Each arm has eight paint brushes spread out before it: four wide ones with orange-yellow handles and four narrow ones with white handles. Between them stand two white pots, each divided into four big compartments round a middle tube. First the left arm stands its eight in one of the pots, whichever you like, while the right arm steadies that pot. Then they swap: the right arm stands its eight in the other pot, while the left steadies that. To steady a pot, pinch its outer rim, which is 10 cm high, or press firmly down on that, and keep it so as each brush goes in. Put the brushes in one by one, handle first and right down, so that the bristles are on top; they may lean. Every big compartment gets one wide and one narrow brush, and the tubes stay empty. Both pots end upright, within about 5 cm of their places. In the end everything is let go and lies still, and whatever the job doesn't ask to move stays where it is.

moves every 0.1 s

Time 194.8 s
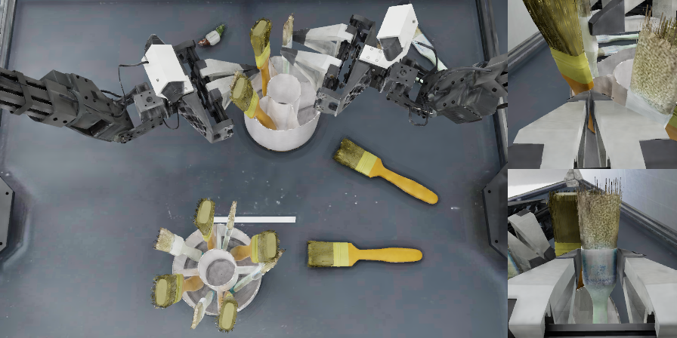C573 R511667347408504539539515591025 L500678340590512542542499409000

R501504495 L491527493497501509500
R502502496 L491527493497501509500
R501501497 L491527493497501509500
L491527493497501509500
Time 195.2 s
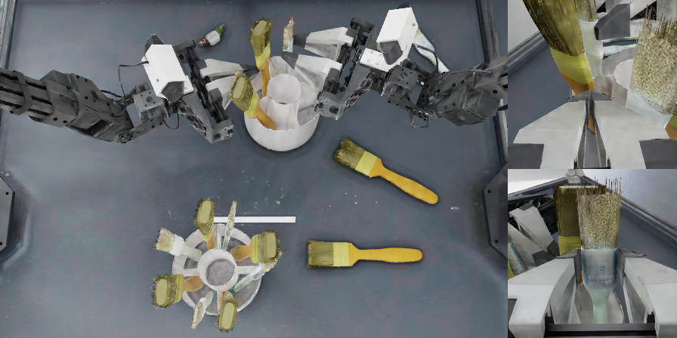C573 R511668346408505539539515591025 L500678340590512542542499409000

L491527493497501509500
L491527494497501509500
L491527493497501509500
R500500500500500500514 L491527493497501509500
R500500500500500500511 L491527493497501509500
R500500500500500500508 L491527493497501509500
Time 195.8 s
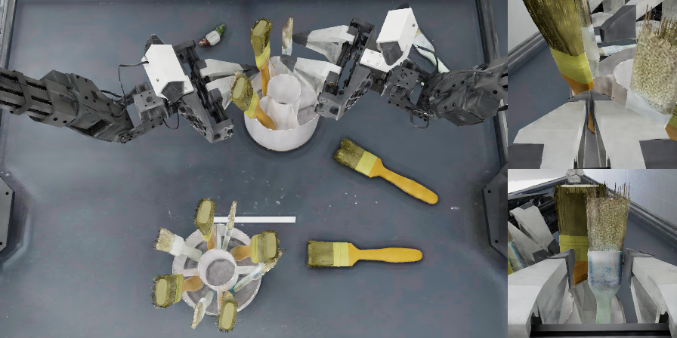C573 R511668346408505538539515591035 L500678340590512542542499409000

L491527493497501509500
L491527493497501509500
L491527494497501509500
R513497494499501498500 L491527493497501509500
R526495489498501497500 L491527493497501509500
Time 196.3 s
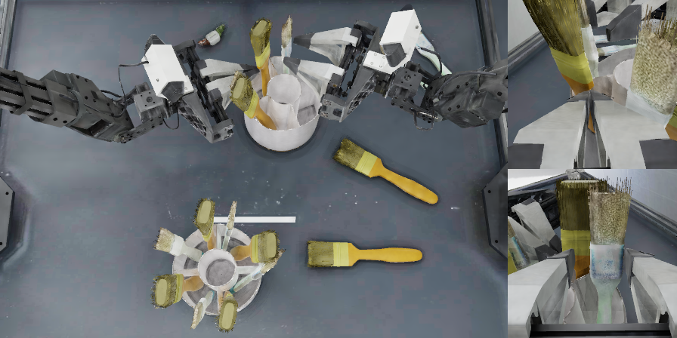C573 R514668345408507538539515591035 L500678340590512542542499409000

R528492489496503490500 L491527493497501509500
R526493492493505484500 L491527493497501509500
R524494495491506481500 L491527493497501509500
R523497494491506480500 L491527494497501509500
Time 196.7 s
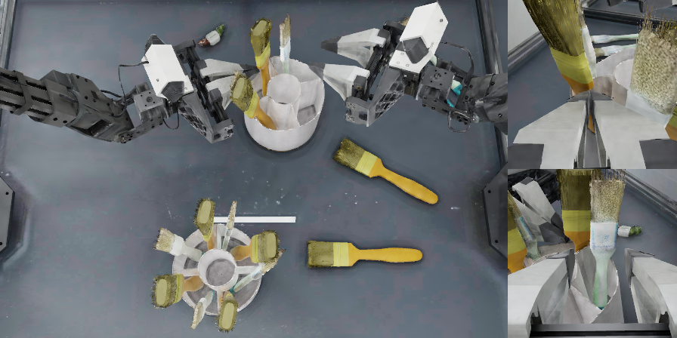C573 R523665341413526542546512588035 L500678340590512542542499409000

R522501497491506479500 L491527493497501509500
R522504499491506479500 L491527493497501509500
R521506503492506479512 L491527493497501509500
R519504506493506480512 L491527493497501509500
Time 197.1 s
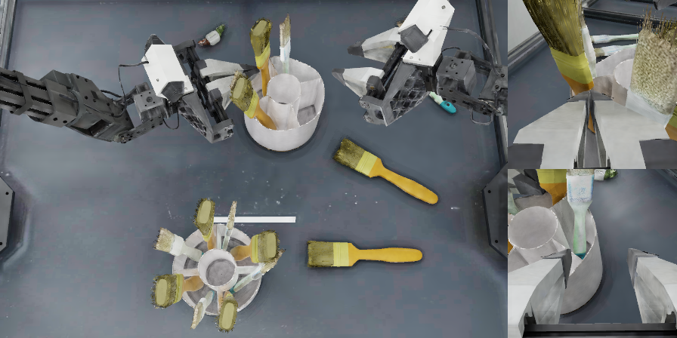C573 R532668340427552543554506584043 L500678340590512542542499409000

R518506508492506481507 L491527493497501509500
R516506509491505483500 L491527493497501509500
R512503511495506488500 L491527494497501509500
R513503513496506486500 L491527493497501509500
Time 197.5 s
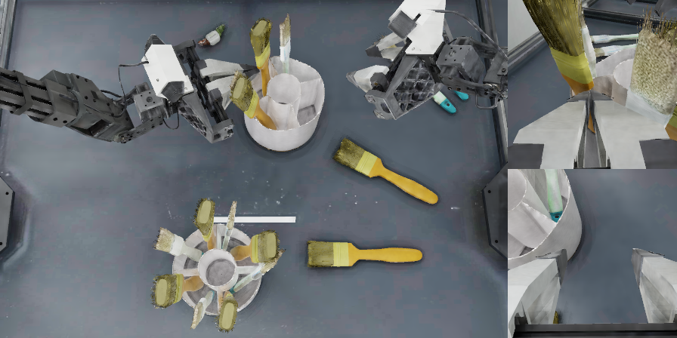C573 R538671341441570541560503580047 L500678340590512542542499409000

R516505515496504483500 L491527493497501509500
R519509516492505482500 L491527493497501509500
R521512517490507482500 L491527493497501509500
R522513517488508482500 L491527493497501508500
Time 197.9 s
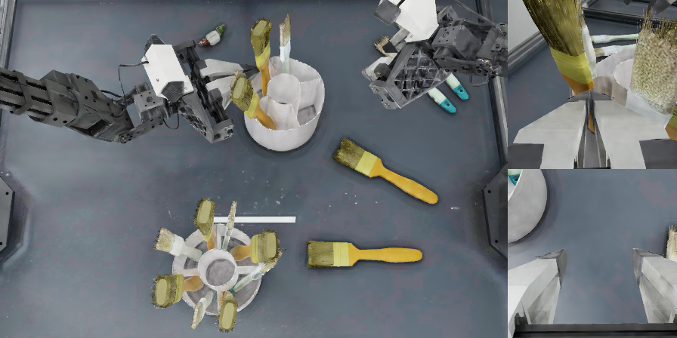C573 R546676345461585536563496578047 L500678340590512542542499409000

R522514516487507482500 L491527493497501509500
R522513516486507483500 L491527493497501509500
R522513516485507483500 L491527493497501509500
R521512515485507484500 L491527493497501509500
